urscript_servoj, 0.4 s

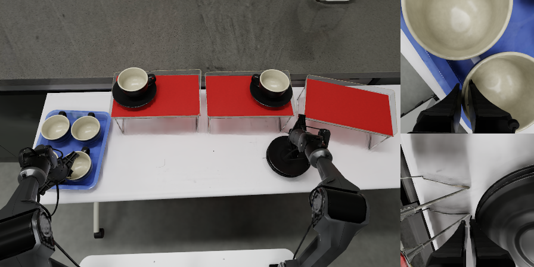R joints -11 110 -69 1 16 90, 467 -389 73, 59 -12 -80, -78 16 -60, 4. L joints 19 102 -61 4 45 -38, 324 412 63, 14 11 -98, 82 -58 5, 8. Camera 1 0 936, 48 -5 -88, -4 -100 3
servoj([-0.1964, 1.9113, -1.1993, 0.0207, 0.2871, 1.5739]) # right
rq_move(246) # right
servoj([0.3337, 1.7851, -1.0617, 0.0615, 0.7865, -0.6714]) # left
rq_move(235) # left

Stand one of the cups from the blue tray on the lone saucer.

servoj([-0.1846, 1.6893, -1.0504, -0.0136, 0.3480, 1.6098]) # right
rq_move(241) # right
rq_move(255) # left
